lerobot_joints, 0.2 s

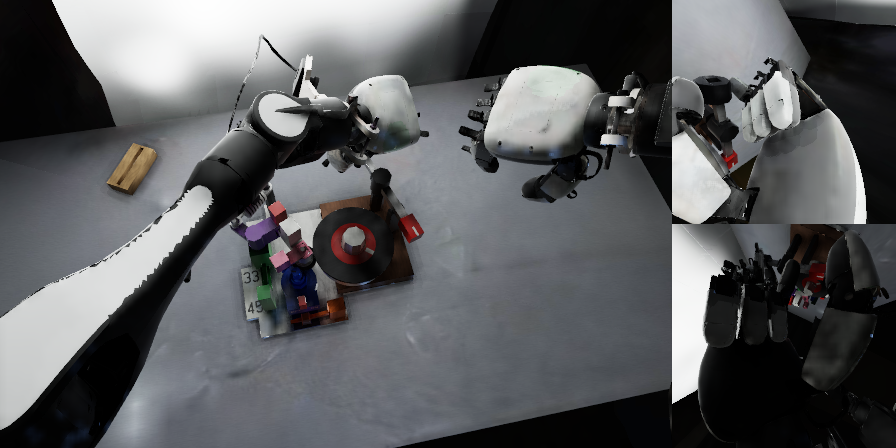R joints -5 -44 68 46 -37 -133, 463 -233 195, -24 25 -94, -72 -70 0, 34, tips 43 104 69, 46 44 74, 27 74 4, 40 74 -9, 51 73 -27. L joints 14 -112 123 116 -32 -9, 588 -78 107, -16 -5 -99, 30 -95 0, 27, tips 35 -99 70, 35 -45 71, 12 -75 5, 24 -77 -10, 38 -77 -26. Camera 224 18 640, 42 -7 -90, -16 -99 0
{"right_j1.pos": -5.0, "right_j2.pos": -44.1, "right_j3.pos": 67.6, "right_j4.pos": 46.2, "right_j5.pos": -36.6, "right_j6.pos": -133.4, "right_grip.pos": 36, "right_thumb_x.pos": 43.0, "right_thumb_y.pos": 103.5, "right_thumb_z.pos": 69.2, "right_index_x.pos": 45.6, "right_index_y.pos": 44.0, "right_index_z.pos": 74.3, "right_middle_x.pos": 26.8, "right_middle_y.pos": 74.3, "right_middle_z.pos": 4.5, "right_ring_x.pos": 40.2, "right_ring_y.pos": 74.3, "right_ring_z.pos": -9.0, "right_little_x.pos": 51.4, "right_little_y.pos": 72.9, "right_little_z.pos": -27.0, "left_j1.pos": 14.0, "left_j2.pos": -111.8, "left_j3.pos": 122.9, "left_j4.pos": 116.1, "left_j5.pos": -32.4, "left_j6.pos": -9.2, "left_grip.pos": 29, "left_thumb_x.pos": 35.1, "left_thumb_y.pos": -99.3, "left_thumb_z.pos": 69.6, "left_index_x.pos": 35.0, "left_index_y.pos": -45.5, "left_index_z.pos": 70.7, "left_middle_x.pos": 12.3, "left_middle_y.pos": -74.6, "left_middle_z.pos": 4.9, "left_ring_x.pos": 24.2, "left_ring_y.pos": -76.5, "left_ring_z.pos": -9.6, "left_little_x.pos": 38.1, "left_little_y.pos": -77.5, "left_little_z.pos": -25.8}

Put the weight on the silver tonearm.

{"right_j1.pos": -5.0, "right_j2.pos": -44.1, "right_j3.pos": 67.6, "right_j4.pos": 46.2, "right_j5.pos": -36.6, "right_j6.pos": -133.4, "right_grip.pos": 42, "right_thumb_x.pos": 43.0, "right_thumb_y.pos": 102.9, "right_thumb_z.pos": 69.1, "right_index_x.pos": 45.6, "right_index_y.pos": 44.1, "right_index_z.pos": 74.3, "right_middle_x.pos": 26.8, "right_middle_y.pos": 74.3, "right_middle_z.pos": 4.5, "right_ring_x.pos": 40.2, "right_ring_y.pos": 74.3, "right_ring_z.pos": -9.0, "right_little_x.pos": 51.4, "right_little_y.pos": 72.9, "right_little_z.pos": -27.0, "left_j1.pos": 13.9, "left_j2.pos": -111.7, "left_j3.pos": 122.4, "left_j4.pos": 117.0, "left_j5.pos": -32.3, "left_j6.pos": -10.3, "left_grip.pos": 0, "left_thumb_x.pos": 35.1, "left_thumb_y.pos": -99.5, "left_thumb_z.pos": 69.6, "left_index_x.pos": 35.0, "left_index_y.pos": -45.6, "left_index_z.pos": 70.7, "left_middle_x.pos": 12.3, "left_middle_y.pos": -74.6, "left_middle_z.pos": 4.9, "left_ring_x.pos": 24.2, "left_ring_y.pos": -76.5, "left_ring_z.pos": -9.6, "left_little_x.pos": 38.0, "left_little_y.pos": -77.5, "left_little_z.pos": -25.9}
